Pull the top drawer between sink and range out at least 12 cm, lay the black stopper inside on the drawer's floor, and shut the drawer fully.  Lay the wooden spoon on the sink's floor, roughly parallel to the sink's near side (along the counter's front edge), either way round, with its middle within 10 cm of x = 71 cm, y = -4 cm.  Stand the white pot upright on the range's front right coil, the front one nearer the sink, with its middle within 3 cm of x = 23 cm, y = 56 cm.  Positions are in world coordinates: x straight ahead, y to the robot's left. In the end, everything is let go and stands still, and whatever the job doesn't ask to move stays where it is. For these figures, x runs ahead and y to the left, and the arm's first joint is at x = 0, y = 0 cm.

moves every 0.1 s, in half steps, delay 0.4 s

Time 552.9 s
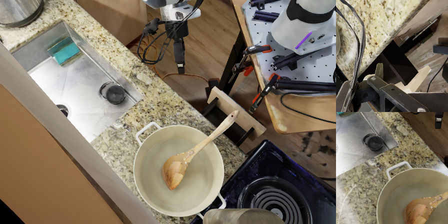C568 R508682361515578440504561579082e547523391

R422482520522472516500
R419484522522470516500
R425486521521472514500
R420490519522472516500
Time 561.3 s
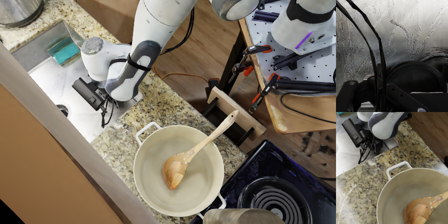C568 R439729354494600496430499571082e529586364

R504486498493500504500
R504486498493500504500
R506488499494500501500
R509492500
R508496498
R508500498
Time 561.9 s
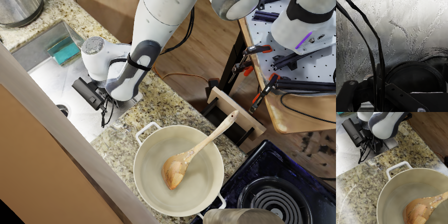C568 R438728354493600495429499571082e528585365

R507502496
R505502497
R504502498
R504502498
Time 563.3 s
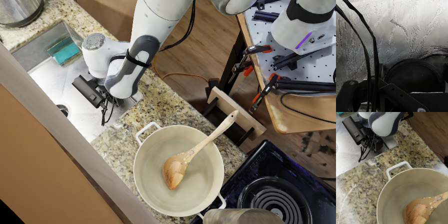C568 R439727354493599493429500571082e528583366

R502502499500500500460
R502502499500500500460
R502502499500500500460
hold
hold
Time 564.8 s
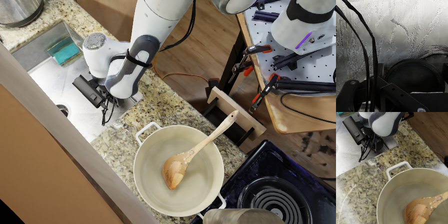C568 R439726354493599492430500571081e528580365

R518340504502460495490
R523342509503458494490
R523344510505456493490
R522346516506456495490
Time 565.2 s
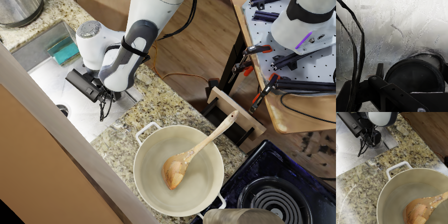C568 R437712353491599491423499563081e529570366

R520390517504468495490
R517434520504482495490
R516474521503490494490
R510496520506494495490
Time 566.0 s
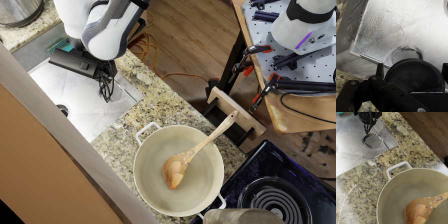C568 R439679352495599488407499537081e536543368

R494494514
R492494515
R493494513
R490492507
R492494502
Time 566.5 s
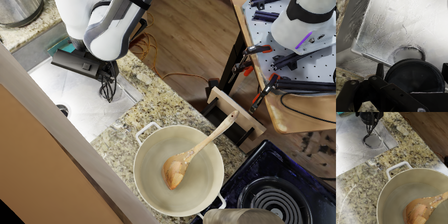C568 R440680352495599489407500536081e536543369

R491494500
R493494499
R491494500
R492494502
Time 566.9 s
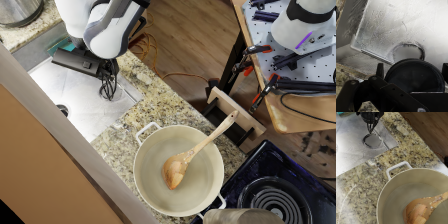C568 R440680354496599489406500535081e536543369

R492494502
R492494502
R492494502
R492494502
R492496502
R494498501
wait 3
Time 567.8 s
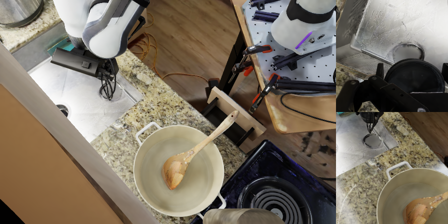C568 R439679354497599490406500535081e536543369

hold
hold
hold
hold
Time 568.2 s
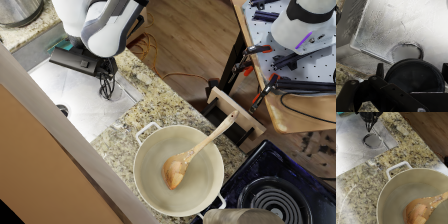C568 R439679354497599490407500535081e536543369

hold
hold
hold
R518500509499484503490
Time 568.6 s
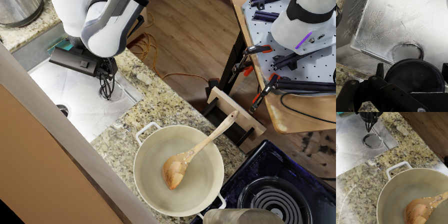C568 R439679354497599490407501536081e536543370

R539496518497468506490
R559492528495454507490
R573482536492448511490
R581472539492446511490
R586466539491444514490
R587464538491444514490
R590466539493444513490
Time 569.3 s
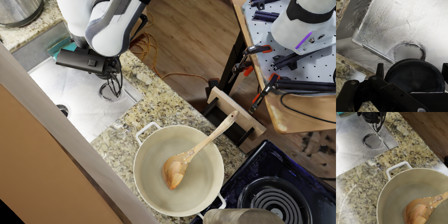C568 R444680356498599487402500519081e536541373

R592468538494444514490
R592470538494444514490
R590472534494442514490
R590474534494442514490
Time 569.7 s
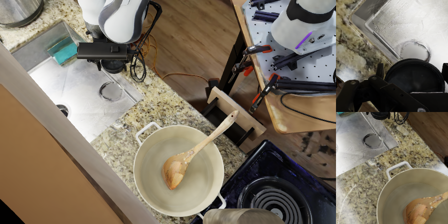C568 R453678361498598481400496493081e539534381

R588476531496444513490
R589478528496444513490
R589482524497444515490
R590484521497444515490
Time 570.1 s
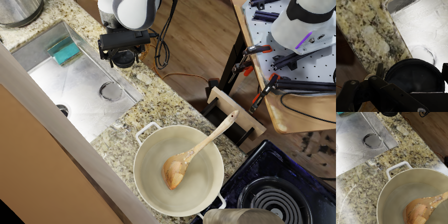C568 R462676364499597476405492469081e542528389

R593486519497444515490
R596488515497444515490
R599490512497444515490
R601492508497446515490
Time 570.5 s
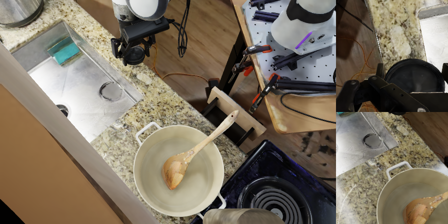C568 R474674366502596471420485443081e547524397

R603494503497446515490
R601496499497446515490
R601500495498444514490
R600502493499444516490
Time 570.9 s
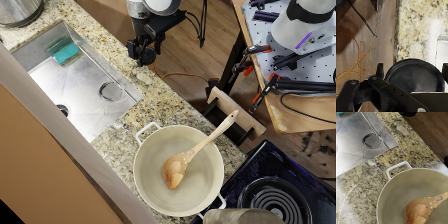C568 R486674366506594468439478424081e551521402

R600504489499444516490
R600504489498446517490
R598504489497446515490
R596504490497446515490
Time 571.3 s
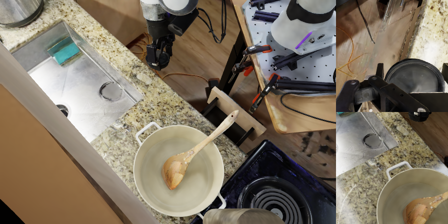C568 R497675363510593466460472413081e553519406

R592506490497446515490
R587506489498446517490
R588508483498446517490
R588508479497446515490
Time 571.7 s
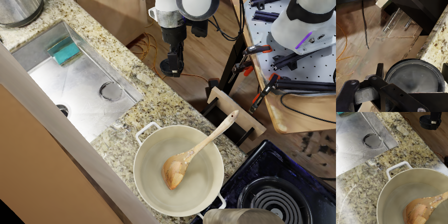C568 R512676357516592465490466406081e555519408

R590508469497450515490
R589508463496454513490
R582510462498460513490
R580512454498460513490
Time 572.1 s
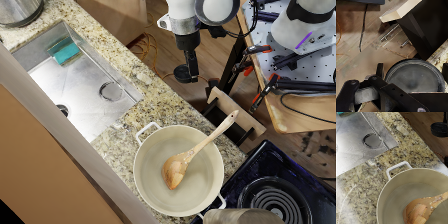C568 R523677353521592467517463409081e555518408

R577512449496458513490
R566510454496462513490
R568514453497462511490
R566518457497462508490
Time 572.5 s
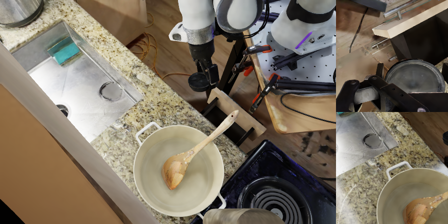C568 R535678346524592469537462415081e554518405

R560520464499466507490
R548526471501474506490
R536528479501482506490
R526530484503488505490
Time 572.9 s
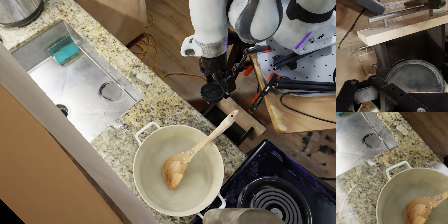C568 R543679338527592471552461424081e552519400

R517528489502490504490
R511526492502494504490
R508524494
R506522495502498504490
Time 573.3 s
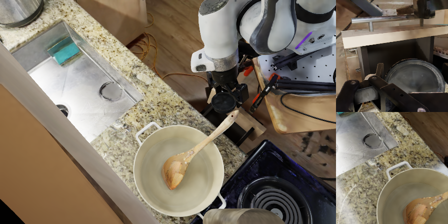C568 R551681331530592475561461431081e549521393

R507520496
R507520496503498505490
R506518499
R504516503
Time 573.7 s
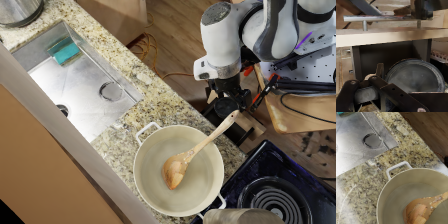C568 R554683328532592476564461434081e547523389

R501512506
R498510510
R498510513
R498510513
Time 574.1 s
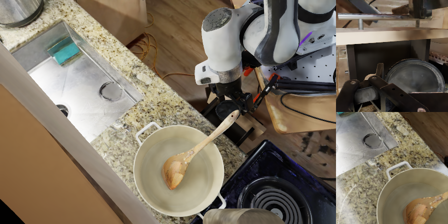C568 R555685325532592477565461435080e546524387

R498510513
R499510512
R499510512
R503508510
R503506510
R503504510
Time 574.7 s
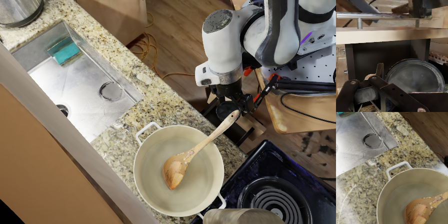C568 R554685326532592477565461435080e546524386

R505504509
R505502509
R505502509
R505502509
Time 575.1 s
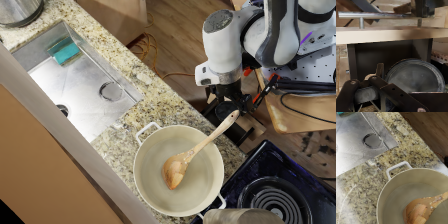C568 R554686326531592477565462435080e545525385

R505502509
R505502509
R504500507
R503500505
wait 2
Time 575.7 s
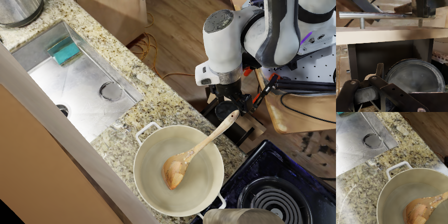C568 R554686326531592477566462434080e545525385

hold
hold
R503512496503498496490
R504526491506496495490
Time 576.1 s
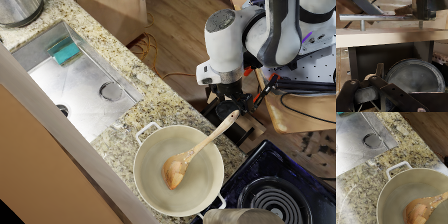C568 R555686327530593478566463434080e545525384

R507538483507496492490
R508546476508496489490
R509554473509496486490
R509558473509496486490
R508566476509496486490
R509570477507496487490
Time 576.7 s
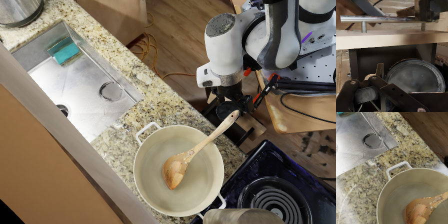C568 R556689326531593481567464435080e544527380

R508572480507498487490
R508570485505498488490
R507560487503500489490
R507550492503500492490
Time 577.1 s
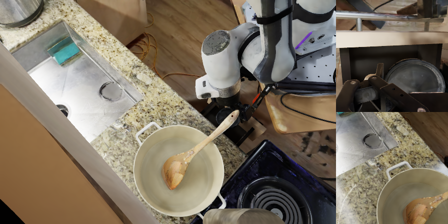C568 R557697323535593485567464435080e540534373

R506542495503500492490
R504536498
R504530498
R504528500
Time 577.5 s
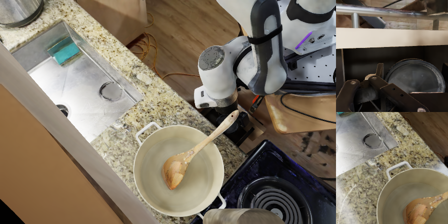C568 R558705322537592487566464434080e537541369

R504526500
R504528500
R501524497
R500518496
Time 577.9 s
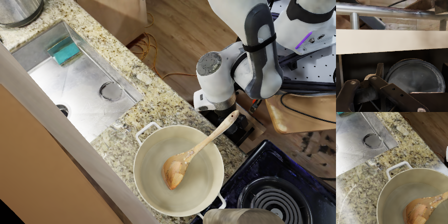C568 R558709322538591488565463434080e535545367

R500514496
R500510496
R498508496
R498508496
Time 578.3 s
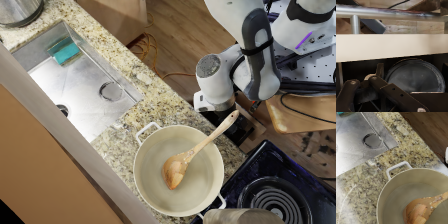C568 R559712322539591488565463433080e534547367

R498508496
R498508496
R501508497
R501508497
R502506499
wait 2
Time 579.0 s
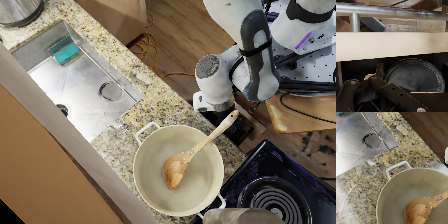C568 R559712322539591488565463433080e534548367

hold
hold
R500500500498498501514
hold
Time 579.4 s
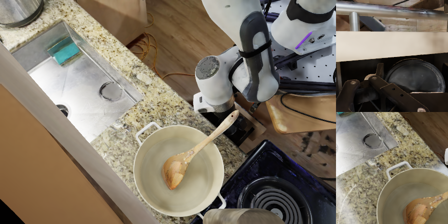C568 R559713322540591488565463434080e534549366

hold
hold
hold
hold
hold
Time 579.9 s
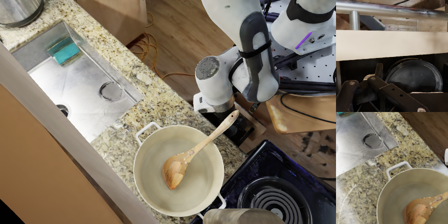C568 R559713322540591488565463434082e534549366

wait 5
R504502507503500496500
R508504511506500495500
R508492516508500494500
R507478521511500490500
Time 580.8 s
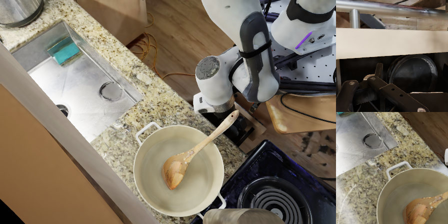C568 R559713322539591488566463435082e534549366

R496458522510500493500
R483438524506502495500
R481442519505502497500
R484450517
R489462517505502497500
R494472514505502497500
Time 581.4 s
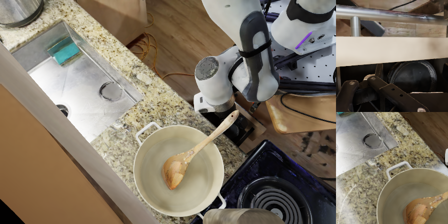C568 R560712323541590489566462435082e534547367

R499478512504502495500
R505482509504502495500
R505482506504500495500
R505482506504500495500
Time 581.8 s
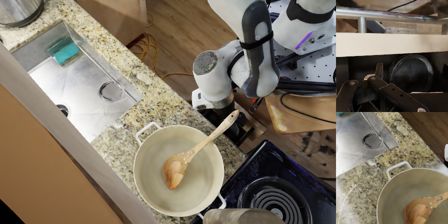C568 R557708324540591489566463434082e535544369

R505482504504500495500
R505482504504500495500
R505482504504500495500
R505482504504500495500
R505482504504500495500
R502484504
R503486501
R504490498
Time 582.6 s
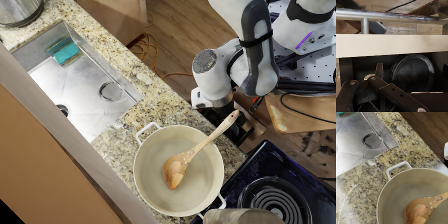C568 R558708325541591489565463434082e536543369

R505494497
R505496497
R504498495
R504498495
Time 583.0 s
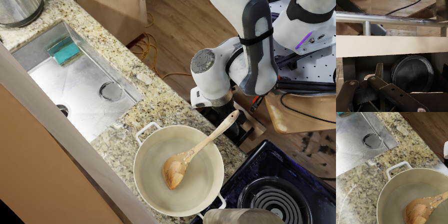C568 R557706326542590491565463434082e536541370

R503498494
R503498494
R503498494
R503498494
R503498494
R503498496
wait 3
R496454500500502500469
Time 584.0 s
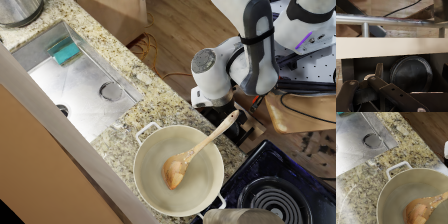C568 R558706325542590491565463433082e537541370

R494410501500502500469
R472376508500502500472
R451356519501500502482
R445350529504500512491
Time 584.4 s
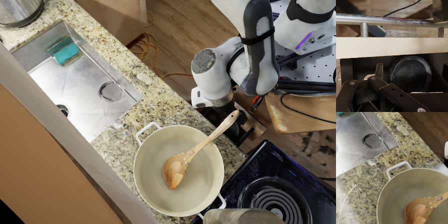C568 R558705325542590491565463433081e537540370

R452348534507500521500
R472346533508498532500
R486344534510496537500
R487348536513496543500
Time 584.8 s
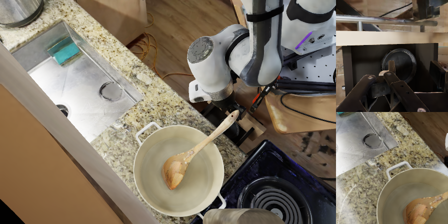C568 R553688325543590490563462433051e547526377

R478354541515494546500
R453368536517494545500
R427376524519496544500
R406398501518496538500
